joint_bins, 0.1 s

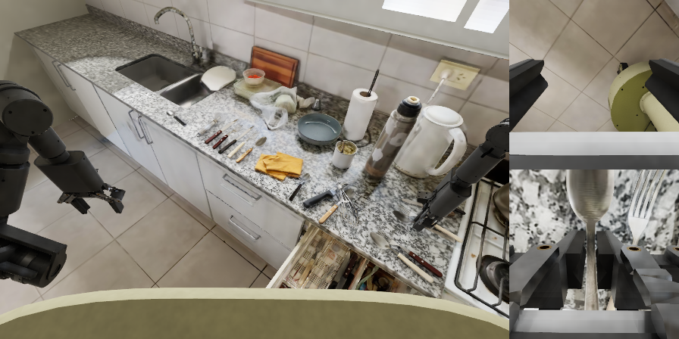R joints -17 38 9 -78 80 84 -33, 486 -493 34, 0 -1 -100, 85 -52 0, 9. L joints -126 -80 112 -110 -34 138 -40, 466 411 124, -2 -1 -100, 2 -100 1, 78. Torso joints 155. Base. Camera 117 -1 688, 66 1 -75, 1 -100 0

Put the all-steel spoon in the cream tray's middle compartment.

130 127 128 127 129 131 129 0 128 128 128 128 128 128 128 255 128 128 128 128
